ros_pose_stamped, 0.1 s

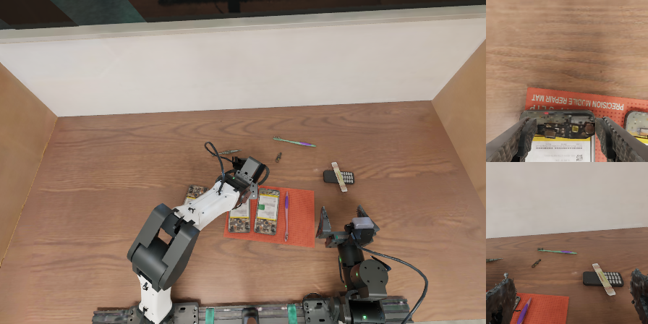R 240 -255 193, 100 -1 -5, -1 -100 -3, 92. L 387 14 40, 45 -3 -90, -5 -100 0, 47. Camera 35 3 873, 48 0 -88, -3 -100 -2
right_pose: {position: {x: 0.2397, y: -0.2553, z: 0.1932}, orientation: {x: -0.723, y: 0.014, z: -0.691, w: 0.005}}
right_gripper: {position: 0.0920}
left_pose: {position: {x: 0.3871, y: 0.0137, z: 0.0404}, orientation: {x: 0.973, y: -0.026, z: 0.229, w: 0.008}}
left_gripper: {position: 0.0470}

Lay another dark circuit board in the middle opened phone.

right_pose: {position: {x: 0.2397, y: -0.2553, z: 0.1934}, orientation: {x: -0.722, y: 0.014, z: -0.691, w: 0.004}}
left_pose: {position: {x: 0.3888, y: 0.0207, z: 0.0286}, orientation: {x: 0.978, y: -0.023, z: 0.209, w: 0.002}}
left_gripper: {position: 0.0418}
